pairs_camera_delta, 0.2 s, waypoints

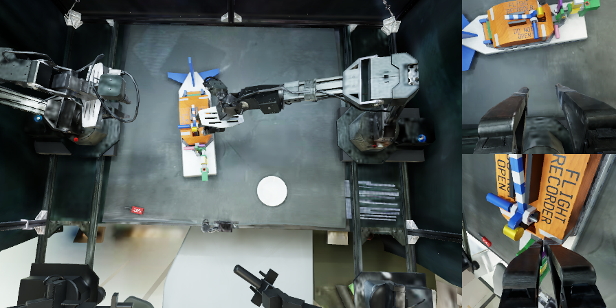R -80 -69 891, -55 31 77, 79 -10 61, 0. L -276 -119 739, 48 17 86, -3 98 -18, 31. Camera 963, 0 -18 -98

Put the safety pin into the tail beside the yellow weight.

R: position x=-8 y=-11 z=-39 rotation rx=+0.0 ry=-2.5 rz=+1.2 grip=+1 | L: position x=+0 y=+0 z=+0 rotation rx=-0.2 ry=+0.0 rz=-0.2 grip=-1
